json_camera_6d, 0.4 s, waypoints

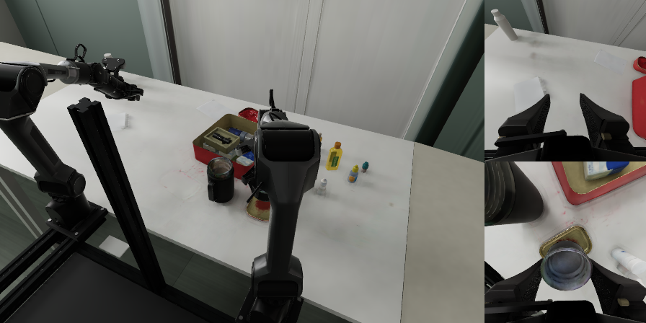R 70 70 854, 0 74 67, 82 -39 43, 77. L -396 -230 1048, 12 7 99, 98 12 -13, 54. Camera 703, 0 -74 -67
{"right": {"position": [0.070, 0.070, 0.854], "rotation": [-0.574, -0.545, 0.611, 0.819, -0.386, 0.425], "gripper": 0.077}, "left": {"position": [-0.396, -0.230, 1.048], "rotation": [0.130, -0.990, 0.050, 0.984, 0.122, -0.131], "gripper": 0.054}}

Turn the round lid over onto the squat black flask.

{"right": {"position": [0.036, -0.016, 0.832], "rotation": [-0.548, -0.797, 0.253, 0.763, -0.353, 0.542], "gripper": 0.036}, "left": {"position": [-0.326, -0.199, 1.002], "rotation": [-0.267, -0.963, 0.021, 0.913, -0.260, -0.315], "gripper": 0.055}}
